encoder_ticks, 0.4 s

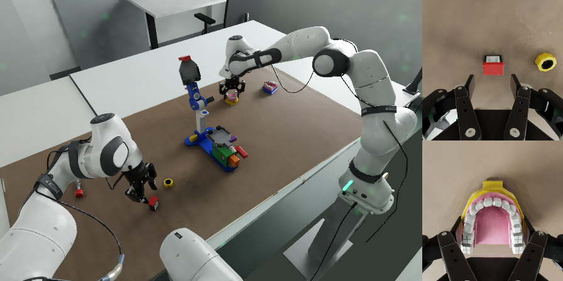R joints 1 42 11 -78 -8 121 -138, 726 -283 14, 0 0 -100, 46 89 0, 72. L joints 94 68 -107 -141 50 95 -77, 373 388 79, -21 -14 -97, 55 -84 0, 58. Camera -175 522 868, 57 -42 -70, -59 -81 0
2054,2527,2177,1160,1956,3429,476,72,3116,2821,836,438,2619,3133,1173,58

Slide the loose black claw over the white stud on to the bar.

2051,2494,2183,1159,1960,3397,475,33,3116,2821,836,438,2620,3133,1173,58
